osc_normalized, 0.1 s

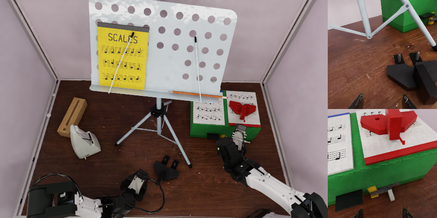R 333 -308 133, 80 -23 -55, -31 -95 -5, 44. L 195 69 73, 85 -45 -29, -50 -86 -14, 45. Camera -123 -12 1113, 53 0 -85, 1 -100 1

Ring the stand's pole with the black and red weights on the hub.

[0.069, -0.060, 0.023, -0.033, -0.061, -0.001, 0.05, -0.037, -0.051, -0.051, -0.015, -0.010, -0.011, 0.05]
